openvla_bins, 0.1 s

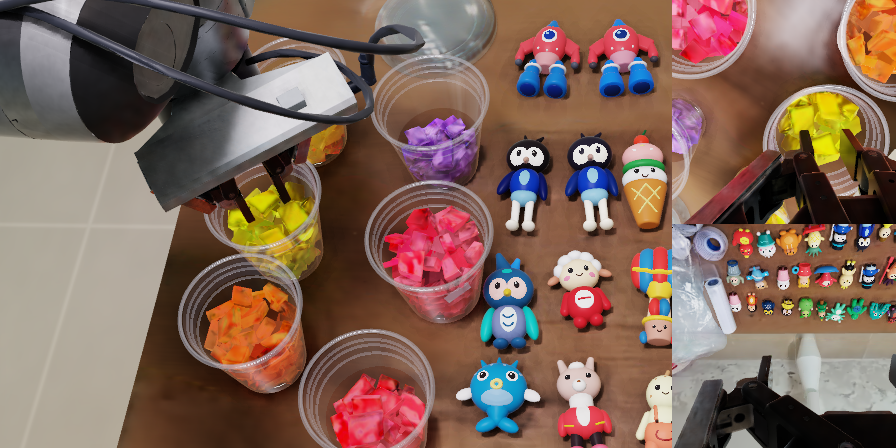R 460 -100 372, 27 4 96, -96 0 27, 88. L -57 -22 828, 23 54 81, -88 48 -7, 27. Camera 754, -21 -52 -83

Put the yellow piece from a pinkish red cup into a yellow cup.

128 128 128 128 128 128 255 128 128 128 128 128 128 101
